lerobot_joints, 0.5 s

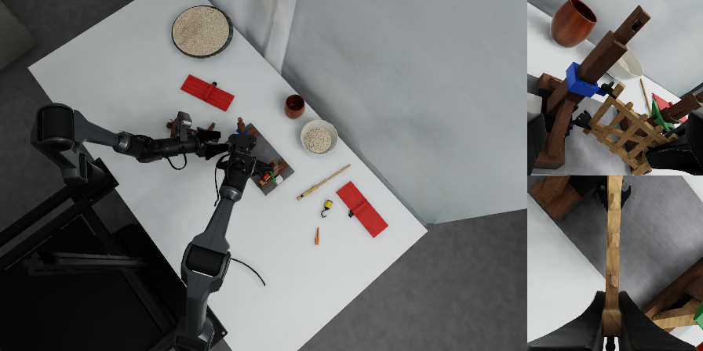R joints 34 127 -106 3 60 -16, 409 -11 94, 16 18 -97, 74 -67 -1, 9. L joints -29 104 -33 -4 -49 -41, 392 101 131, 86 -45 -26, -16 -71 68, 99. Camera 259 -277 1132, 16 20 -97, 77 -64 0
{"right_j1.pos": 33.7, "right_j2.pos": 127.3, "right_j3.pos": -106.3, "right_j4.pos": 2.7, "right_j5.pos": 60.3, "right_j6.pos": -16.3, "right_grip.pos": 9, "left_j1.pos": -28.6, "left_j2.pos": 103.7, "left_j3.pos": -32.7, "left_j4.pos": -3.9, "left_j5.pos": -49.4, "left_j6.pos": -40.8, "left_grip.pos": 99}

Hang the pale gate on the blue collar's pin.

{"right_j1.pos": 33.3, "right_j2.pos": 126.1, "right_j3.pos": -103.3, "right_j4.pos": 2.9, "right_j5.pos": 57.2, "right_j6.pos": -16.3, "right_grip.pos": 0, "left_j1.pos": -28.6, "left_j2.pos": 103.7, "left_j3.pos": -32.7, "left_j4.pos": -3.9, "left_j5.pos": -49.4, "left_j6.pos": -40.8, "left_grip.pos": 100}
